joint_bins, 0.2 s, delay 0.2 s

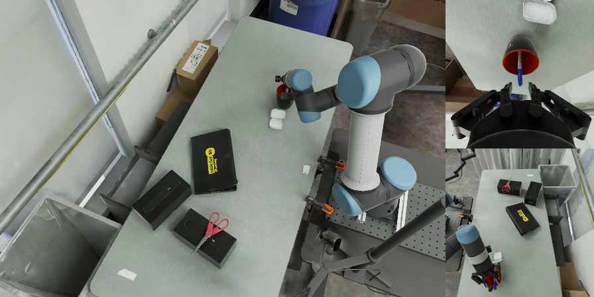R joints -226 -68 129 -190 -108 -159, 442 -374 138, 19 -64 -74, 96 29 0, 40. Camera 355 701 1291, 17 -49 -86, -94 -34 0

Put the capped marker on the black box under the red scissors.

128 130 127 127 128 128 121
